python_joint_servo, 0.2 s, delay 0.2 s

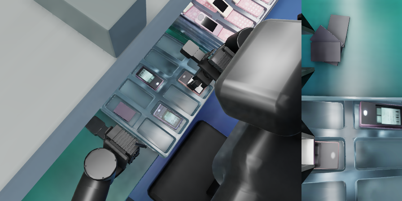R joints 19 -47 21 -132 -99 44 -69, 230 -181 41, 26 8 -96, 0 -100 -8, 41. L joints -50 60 -87 -123 137 23 82, 265 209 66, 1 15 -99, -2 -99 -15, 57. Camera 146 206 944, 18 -24 -95, -80 -60 0
right.servo_j([0.335, -0.818, 0.370, -2.301, -1.734, 0.768, -1.202])
right.gripper.move(0.041)
left.servo_j([-0.867, 1.042, -1.515, -2.141, 2.384, 0.406, 1.437])
left.gripper.move(0.057)

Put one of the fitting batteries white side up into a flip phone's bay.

right.servo_j([0.340, -0.822, 0.370, -2.298, -1.726, 0.765, -1.196])
right.gripper.move(0.035)
left.gripper.move(0.058)
